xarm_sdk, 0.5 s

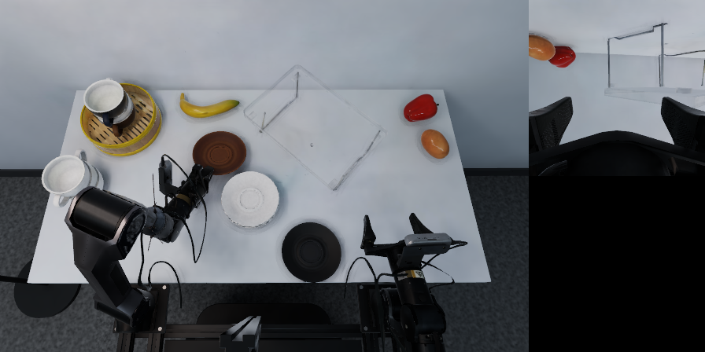R 180 -292 144, 95 2 -31, -4 100 -4, 100. L 345 156 45, 82 -33 -46, -42 18 -89, 4. Camera -6 -1 881, 37 0 -93, 0 -100 0
right.set_servo_cartesian([179.6, -291.5, 144.0, -172.7, 71.7, -170.9])
right.set_gripper_position(849)
left.set_servo_cartesian([344.6, 155.6, 45.0, -117.4, 0.4, -112.2])
left.set_gripper_position(33)

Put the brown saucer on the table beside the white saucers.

right.set_servo_cartesian([179.6, -291.6, 144.1, -172.4, 71.7, -170.7])
right.set_gripper_position(850)
left.set_servo_cartesian([342.8, 156.7, 35.8, -118.0, -0.1, -112.2])
left.set_gripper_position(0)
